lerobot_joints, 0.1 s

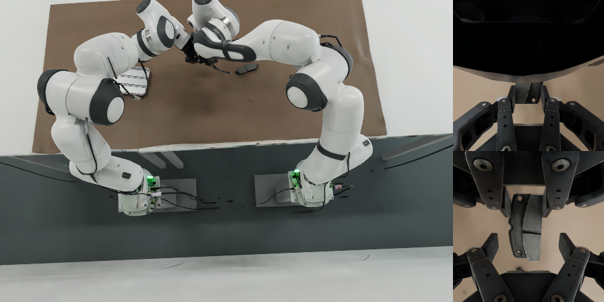R joints 24 29 18 -91 -10 119 -38, 524 32 91, 0 0 -100, 99 -11 0, 79. L joints -21 13 -7 -118 -39 134 99, 526 74 88, -6 -50 -87, -99 11 0, 40. Camera -177 -17 1162, 24 0 -97, -5 -100 -1
{"right_j1.pos": 23.8, "right_j2.pos": 28.6, "right_j3.pos": 18.4, "right_j4.pos": -91.3, "right_j5.pos": -10.5, "right_j6.pos": 119.1, "right_j7.pos": -37.7, "right_grip.pos": 90, "left_j1.pos": -21.3, "left_j2.pos": 13.1, "left_j3.pos": -7.0, "left_j4.pos": -117.7, "left_j5.pos": -39.0, "left_j6.pos": 133.6, "left_j7.pos": 98.9, "left_grip.pos": 45}

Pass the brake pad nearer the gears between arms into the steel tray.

{"right_j1.pos": 22.6, "right_j2.pos": 26.9, "right_j3.pos": 18.5, "right_j4.pos": -94.1, "right_j5.pos": -9.4, "right_j6.pos": 119.9, "right_j7.pos": -39.0, "right_grip.pos": 100, "left_j1.pos": -19.4, "left_j2.pos": 11.4, "left_j3.pos": -6.3, "left_j4.pos": -119.4, "left_j5.pos": -39.3, "left_j6.pos": 132.5, "left_j7.pos": 101.1, "left_grip.pos": 1}
